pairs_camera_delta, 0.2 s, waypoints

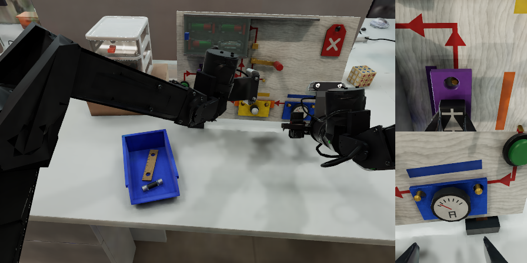R 277 -28 620, 7 -23 97, 100 6 -6, 54. L 40 -137 625, 8 -46 89, -2 89 46, 20. Camera 483, 1 -74 -67

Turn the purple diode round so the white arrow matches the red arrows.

R: position x=+0 y=+0 z=+0 grip=+1 | L: position x=-2 y=+1 z=+3 rotation rx=-0.3 ry=-0.3 rz=+0.3 grip=-13
